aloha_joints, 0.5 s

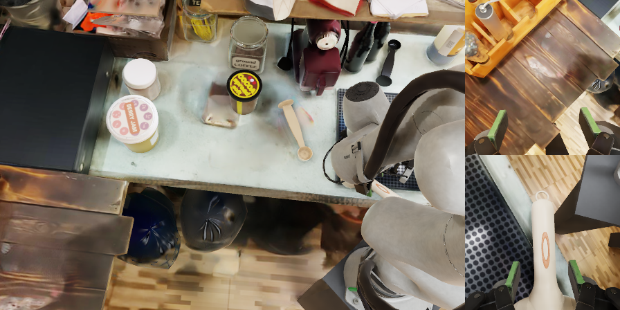R joints -80 -5 47 -169 -21 144 151, 162 -474 33, -42 -5 -90, -26 96 7, 64. L joints 5 -62 5 -159 0 127 11, 354 354 406, 50 0 -87, -1 -100 0, 91. Camera 145 32 1100, 28 -24 -93, -65 -76 0
[0.085, -1.089, 0.092, -2.783, 0.007, 2.213, 0.188, 1.00, -1.403, -0.096, 0.822, -2.951, -0.371, 2.514, 2.639, 0.71]

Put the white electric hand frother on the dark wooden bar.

[0.085, -1.089, 0.092, -2.783, 0.007, 2.213, 0.188, 1.00, -1.411, -0.091, 0.825, -2.953, -0.388, 2.526, 2.644, 0.02]
